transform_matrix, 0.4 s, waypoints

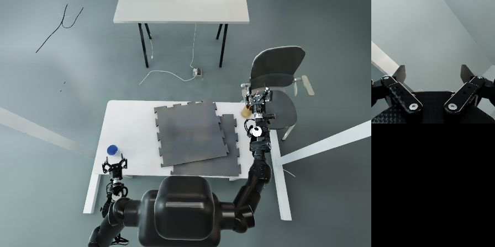R 659 -403 461, 96 3 29, -20 -67 72, 88. L 299 457 162, 94 30 -15, -28 94 18, 88. Camera 72 -31 1303, 38 3 -93, 3 -100 -1
right matrix: -0.215 -0.196 0.957 0.659 0.741 -0.670 0.029 -0.403 0.635 0.716 0.290 0.461; gripper: 0.088
left matrix: -0.195 -0.275 0.941 0.299 0.133 0.944 0.303 0.457 -0.972 0.184 -0.147 0.162; gripper: 0.088

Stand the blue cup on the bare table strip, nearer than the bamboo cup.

left matrix: -0.240 -0.302 0.923 0.271 0.018 0.949 0.315 0.469 -0.971 0.092 -0.222 0.119
